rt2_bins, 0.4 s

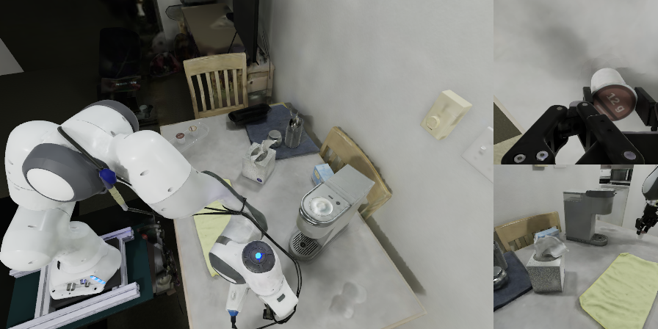R 505 -321 78, 14 -9 -99, 50 87 -1, 47. Camera 361 -472 954, 23 61 -76, 93 -36 0

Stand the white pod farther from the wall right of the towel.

0 129 128 108 128 128 128 234
